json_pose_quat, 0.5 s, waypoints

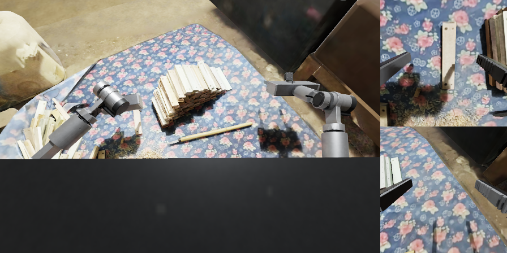R 653 -399 172, 73 -1 -68, -1 -100 1, 92. L 545 276 92, 26 5 -97, 18 -98 0, 92. Base. Camera 145 -1 847, 40 -1 -92, -1 -100 0
{"right": {"position": [0.653, -0.399, 0.172], "rotation": [0.004, 0.918, -0.003, 0.397], "gripper": 0.092}, "left": {"position": [0.545, 0.276, 0.092], "rotation": [0.012, -0.987, -0.092, -0.132], "gripper": 0.092}, "base": [0.000, 0.000, 0.000]}

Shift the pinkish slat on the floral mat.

{"right": {"position": [0.653, -0.399, 0.167]}, "left": {"position": [0.545, 0.276, 0.088]}, "base": [0.000, 0.000, 0.001]}
